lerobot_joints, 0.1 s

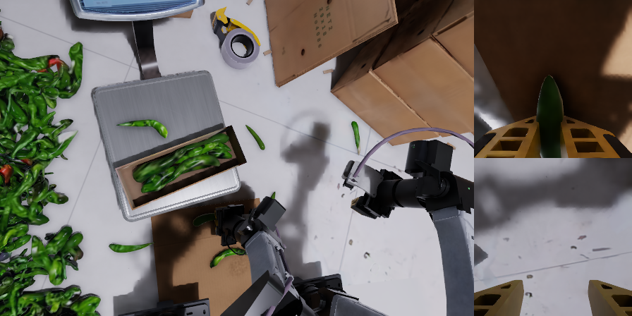R joints -23 94 76 -73 0 -77, 266 -295 227, 0 1 -100, 82 -58 -1, 44. L joints -47 117 48 -23 -18 44, 226 22 16, 20 25 -95, -98 5 -20, 11. Camera 314 177 851, 9 -26 -96, -9 -96 25
{"right_j1.pos": -22.7, "right_j2.pos": 93.8, "right_j3.pos": 76.2, "right_j4.pos": -73.1, "right_j5.pos": 0.2, "right_j6.pos": -77.0, "right_grip.pos": 47, "left_j1.pos": -47.0, "left_j2.pos": 117.1, "left_j3.pos": 47.8, "left_j4.pos": -23.2, "left_j5.pos": -17.9, "left_j6.pos": 44.2, "left_grip.pos": 12}

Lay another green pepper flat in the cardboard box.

{"right_j1.pos": -22.7, "right_j2.pos": 93.8, "right_j3.pos": 76.2, "right_j4.pos": -73.1, "right_j5.pos": 0.2, "right_j6.pos": -77.0, "right_grip.pos": 48, "left_j1.pos": -47.3, "left_j2.pos": 114.5, "left_j3.pos": 47.8, "left_j4.pos": -25.4, "left_j5.pos": -17.9, "left_j6.pos": 43.8, "left_grip.pos": 6}
